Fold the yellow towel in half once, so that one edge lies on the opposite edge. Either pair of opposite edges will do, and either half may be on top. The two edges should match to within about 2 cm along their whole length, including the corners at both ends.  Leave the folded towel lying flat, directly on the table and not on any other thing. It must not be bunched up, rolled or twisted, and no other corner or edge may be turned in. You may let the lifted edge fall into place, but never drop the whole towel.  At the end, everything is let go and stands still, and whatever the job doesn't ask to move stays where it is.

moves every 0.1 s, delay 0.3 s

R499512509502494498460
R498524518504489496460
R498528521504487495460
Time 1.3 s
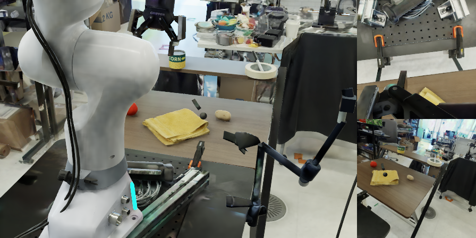C528 R481596513487596475407496536089e459484424

R498535523504483493460
R499538526505481493468
R500534524505483493477
R499535525505482493487
R500536526505481493500
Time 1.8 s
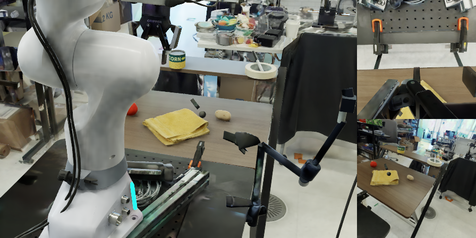C528 R480605520495598480403500522049e460485430

R500531524505483494500
R499534525505482494500
R499535527505481493500
R499532524505483494500
R497534526505483494500
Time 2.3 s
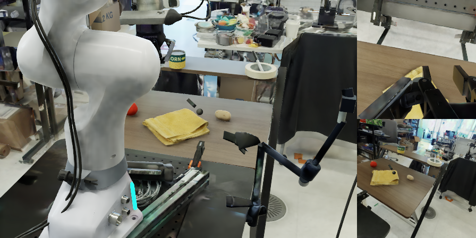C528 R480619530508599487400508500036e461486441

R497536528505482494500
R498532525505484494500
R497534527505484494500
R497535531506484493500
R497531530505486494500
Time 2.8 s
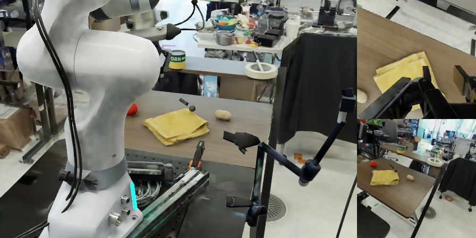C528 R479631538517599496403516479036e464489453

R497534532505486494500
R499533532506486494500
R500532531506487494500
R500524524504491496500
R500520522503493496500
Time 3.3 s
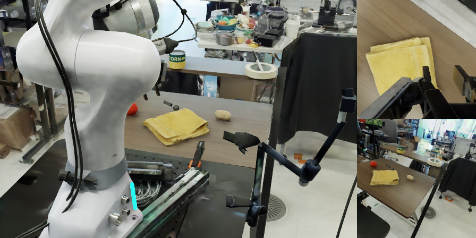C528 R478642546523597506410524463036e465494463

R500516521504493496500
R500514520504493496500
R500513518504494497500
R500511515503495498500
R501510515503496498500
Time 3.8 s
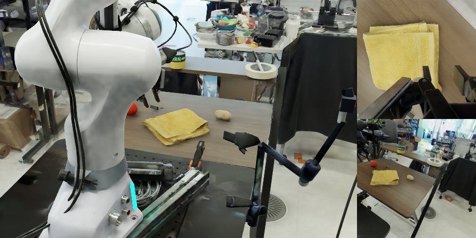C528 R477650552527596513417529453036e466499473

R501509514503497498500
R501508513503497498500
R500508513503497498500
R500506511503498498500
R501504509502499499500
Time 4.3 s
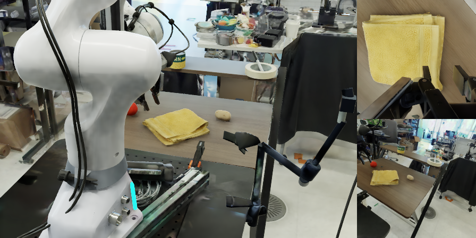C528 R477653555527595516420532449036e465502476

R501502507
R501500507
R501500506
R501500506
R501500504
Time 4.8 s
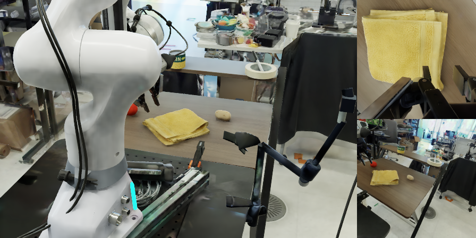C528 R477655556528595517421533448036e464503479

R500501503
hold
hold
hold
hold
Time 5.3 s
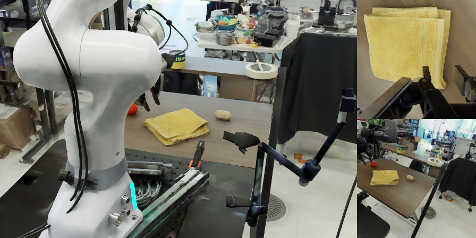C528 R477655558528594518421533448036e464504479

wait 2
R502514501
R503529502
R503528502
R503536503500501500500
R502536505
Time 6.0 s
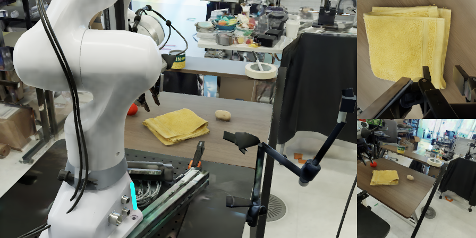C528 R478658558528594519421534448036e464506482

R502534506
R501525506
R501522506
R501518506
R501516505
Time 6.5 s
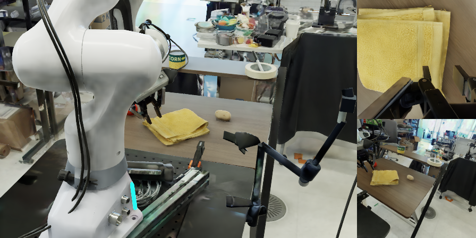C528 R478669558529594518421534449036e462513488

R501515504
R501513503
R501512503
R501511503
R500511503
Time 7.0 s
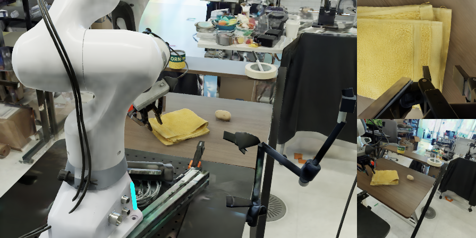C528 R479674559529594518421534449036e461518492

R500510502
R500507502
R500504502
R500502502
hold
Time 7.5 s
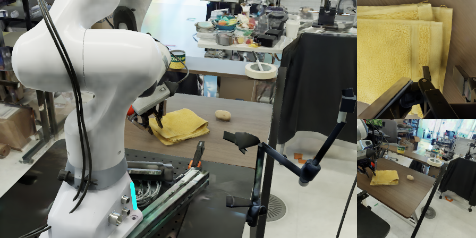C528 R479678559529594518421534449036e461521495

hold
hold
hold
R499500500500500500464
R499500500500500500464
R500500500500500500467
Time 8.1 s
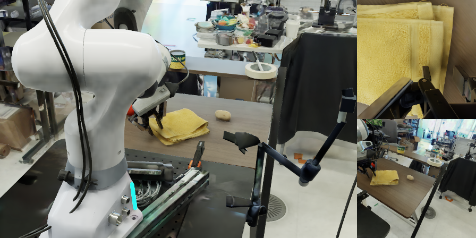C528 R479678559529594518421534449035e460522495

R499501498499500500476
R499502497499501500485
R500502497499501500491
R500501497499501500491
R500501497499501500491
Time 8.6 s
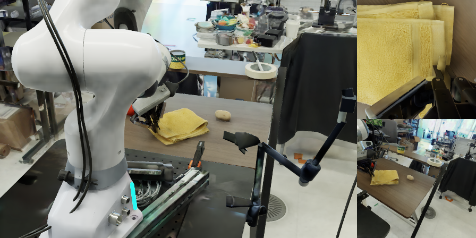C528 R479678560529594519421534449010e460522495

R500501498
R500500498
R500500498
R500500498
R500500498
R501499498
R501489499
R502478499500499499491
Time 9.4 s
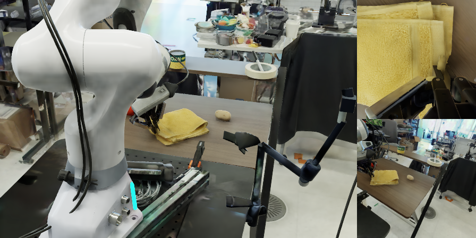C528 R479679560529594518420534450010e461522495

R503468500500499500491
R504458501499499501491
R507453502498499504491
R509450503497499506491
R514452504496499507491
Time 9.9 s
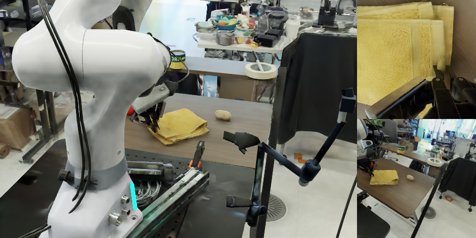C528 R479676560528595517420533450010e464519493

R517454505496499507491
R520459508496499507491
R522463510496498507491
R524469513496498507491
R527474517496499508491
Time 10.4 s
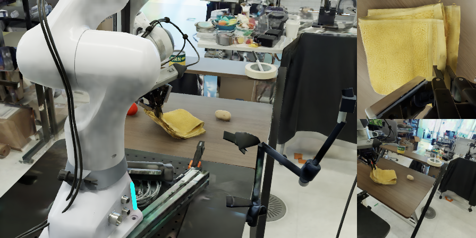C528 R483662562519598511417522448010e474511485

R530481522495499509491
R532487526495499510491
R532496529495499510491
R532505531495499510491
R530514531496500509491
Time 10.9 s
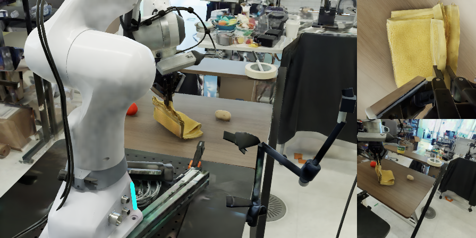C528 R493653565506600502416506447010e486511480

R529519532497500508491
R529522531497500507491
R529523531497500506491
R527522530497501506491
R525521528498501505491
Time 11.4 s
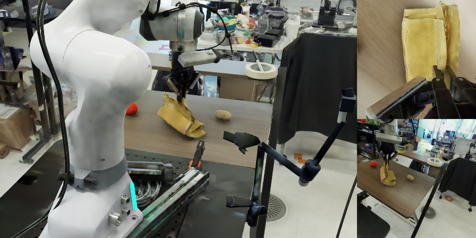C528 R502657571495600496416493446009e494517482

R522518525499501504491
R517513521
R516509518500500502491
R515506517
R515505516500500501491
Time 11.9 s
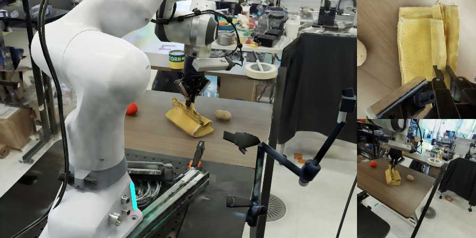C528 R508664576488599492417485447009e500528486

R516505515
R516506515500501500491
R515507514
R514507513500501500491
R512506512
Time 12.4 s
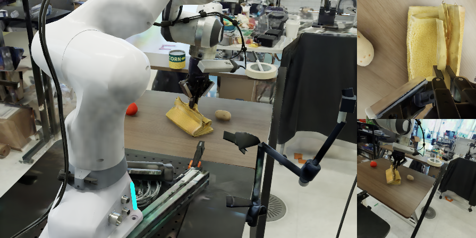C528 R511665578485598490417482446009e502533488

R510505510
R508504509
R507504508
R507503507
R507503507
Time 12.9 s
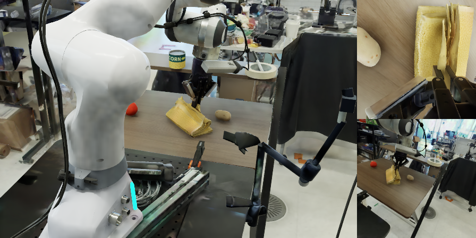C528 R512666580484598490417481447009e502536489

R507502506
R505502505
R504501503
R502500501
hold
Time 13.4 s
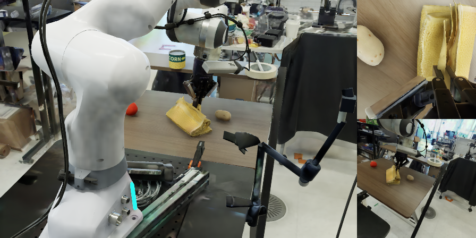C528 R514667581484598491417481447009e502537489

hold
R502500498
R501500498
R501500498
R501500498
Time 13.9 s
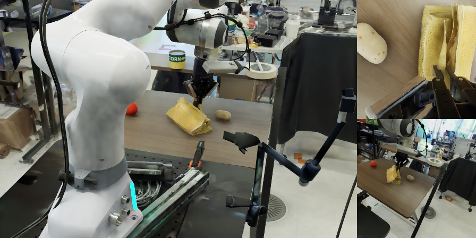C528 R514667582485598491417482447009e502538489

R501499498
R501499498
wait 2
R501493499500500500527
R503487500500500500527
R503474501502500496526
R503462501504500493517
R499457498507500489508
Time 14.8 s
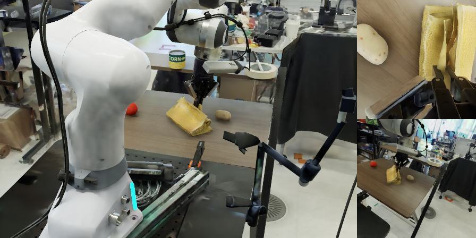C528 R514667582485598491417482447019e501536489

R494457493509500485500
R492469490507501487500
R492481487504502492500
R494490488502502496500
R498495492502502498500
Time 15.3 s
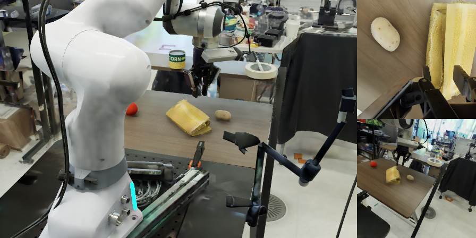C528 R515655584497600498417496445036e498528487

R500498495502502498500
R499498497502502498500
R498497498
R498496499
R499496500
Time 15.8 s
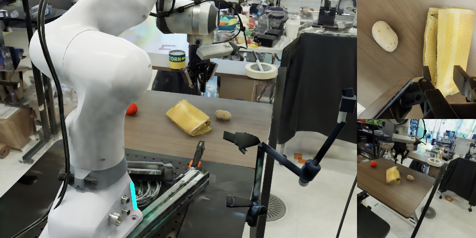C528 R514654582499600499416499445036e496523485

R500498500
R500499501
hold
R500502501
R500502501
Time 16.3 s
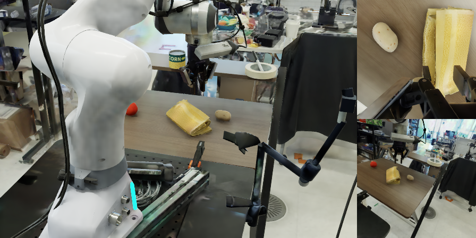C528 R514652581500600499416500446036e496522485

R500502501
R500502501
R500502501
R500502501
R500502501
R500517501
R500529501
R500539502
R500541502
R501536504
R502529507
R503521509
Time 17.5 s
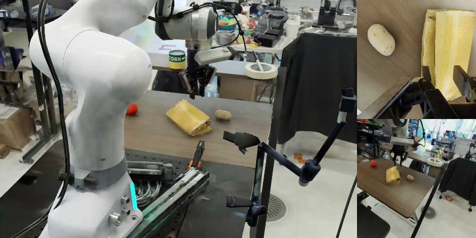C528 R513661580499600499416499446036e497525486

R503515510
R503512510
R503512509
R503513508
R503514508
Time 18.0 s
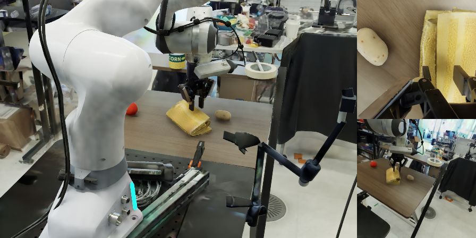C528 R513668579499600499416499446036e498530488

R503514508
R503511508
R504508508
R504505508
R503505507
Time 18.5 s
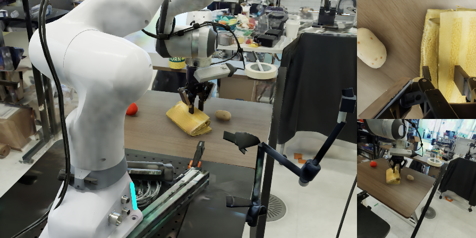C528 R513671580499600499416499446036e498532489

R503505507
R503505507
R502504506
R501504505
R501503502
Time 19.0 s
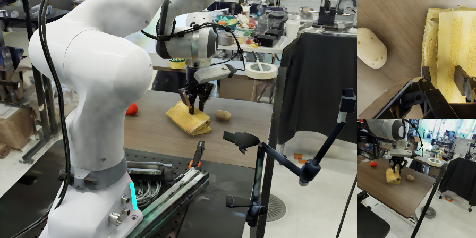C528 R514672581500600499416500446036e498533490

hold
hold
hold
hold
hold
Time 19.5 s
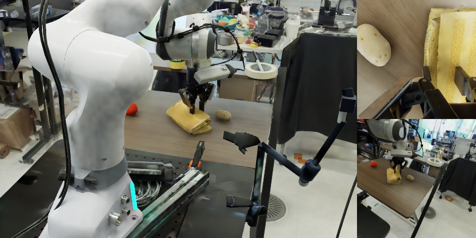C528 R514673582500600500416500446036e498534491

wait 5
R500485498500500501518
R499472499500500501518
R498453498500500501515
R495436496499500501506
R491426491
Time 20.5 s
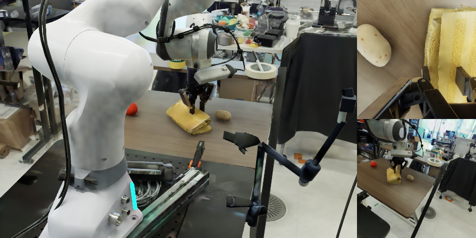C528 R514672582501600500416500446047e497533490

R487422486
R483426481
R481431478
R483452479
R487470481499498502500
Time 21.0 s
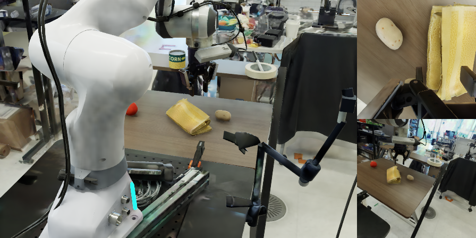C528 R514651584502600500415502447053e495523485

R490486484499498502500
R492494486499498503500
R493496489500498503500
R493495491500498503500
R495493494
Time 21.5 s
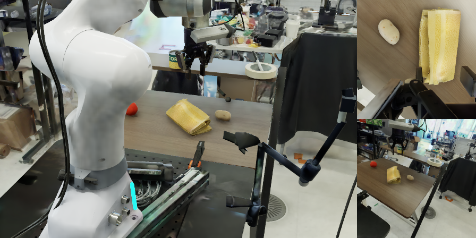C528 R512640581502600500415502447053e492514480

R496493496
R498494498
R499497499
hold
R500502502
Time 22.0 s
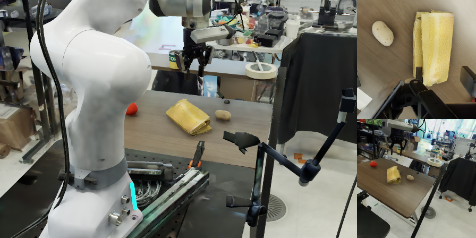C528 R510638579500600499416499446053e492513479

R501503502
R501502503
R501502503
R501502503
R501502503
R501502503
R501502503
R501502503
R501502502
R500502502
R501502502
R501501502
R501500502
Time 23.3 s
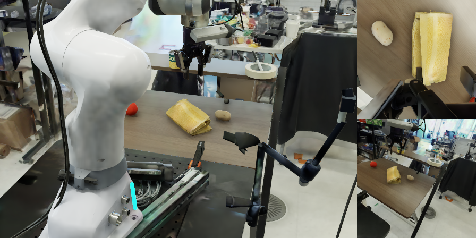C528 R510638579500600500416500446053e491512478

hold
hold
hold
hold
hold
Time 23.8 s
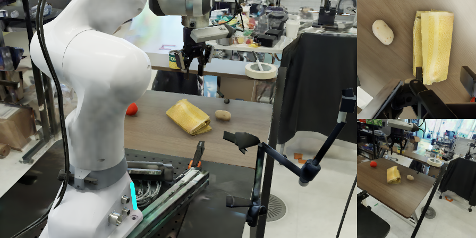C528 R510638579500600500416500446053e492512478

done
